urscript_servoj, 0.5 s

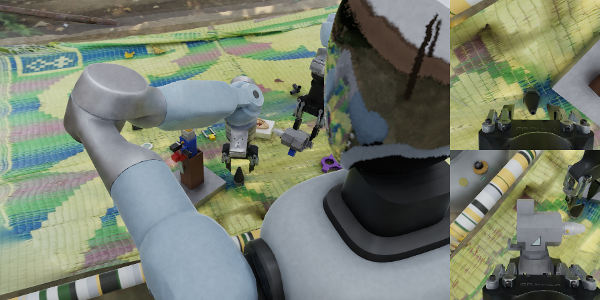R joints 54 52 -102 70 39 22 -69, 535 -217 136, -13 29 -95, 80 59 7, 43. L joints -43 -78 89 -82 28 -34 44, 550 -43 57, 25 -12 -96, 43 90 0, 52. Camera -243 272 883, 71 -24 -66, -32 -95 0
servoj([0.9461, 0.9091, -1.7852, 1.2274, 0.6833, 0.3797, -1.2109]) # right
rq_move(149) # right
servoj([-0.7581, -1.3533, 1.5531, -1.4346, 0.4939, -0.5986, 0.7636]) # left
rq_move(127) # left

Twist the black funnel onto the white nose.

rq_move(255) # right
servoj([-0.7098, -1.3656, 1.5676, -1.4009, 0.5483, -0.5709, 0.7258]) # left
rq_move(135) # left
